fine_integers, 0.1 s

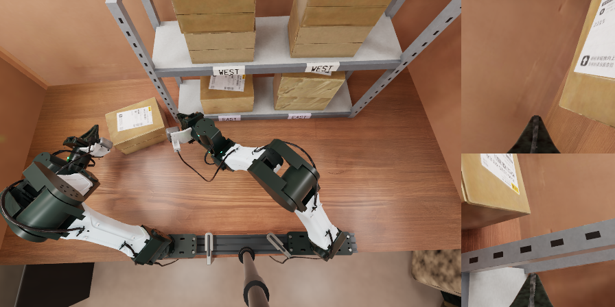R 424 204 129, 70 70 -16, 34 -13 93, 0. L 381 487 143, 98 -19 -10, -16 -38 -91, 0. Camera 50 10 786, 33 3 -94, -2 -100 -4
42366,20384,12869,11640,18583,18263,0,38084,48680,14308,-15256,12195,-15693,0

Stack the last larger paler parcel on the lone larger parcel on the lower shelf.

42449,22649,10679,9824,18943,18121,0,37978,48945,12261,-13554,13528,-15518,0
